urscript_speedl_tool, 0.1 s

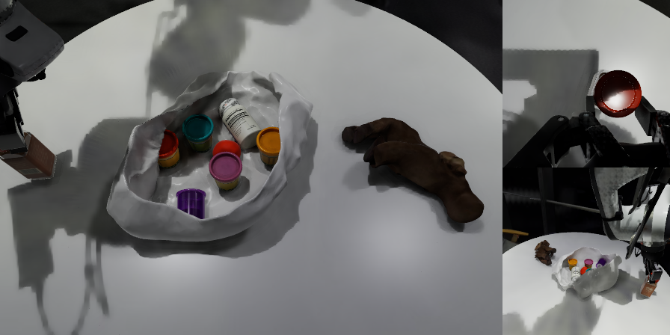R -334 451 287, -25 96 -12, -39 1 92, 42. Camera 563, 0 89 46, 100 0 0

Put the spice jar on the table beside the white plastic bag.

speedl(in_tool([-0.002, -0.001, 0.012, 0.00, 0.00, 0.00]), a=5)
rq_move(249)
